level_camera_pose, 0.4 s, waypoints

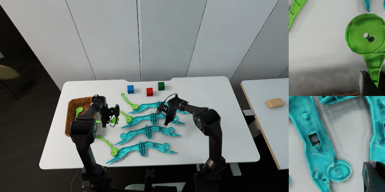R 160 1040 496, 0 100 -2, 52 2 85, 9. L -259 989 468, -1 100 -8, 8 -8 -99, 14. Camera 1095, -1 83 56, 100 2 0
R540760374500600498552502585009 L435747367499600492508492401014

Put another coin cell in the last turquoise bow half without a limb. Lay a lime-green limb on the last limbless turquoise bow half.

R532759366500600500531500595000 L441751362497600493473492404000
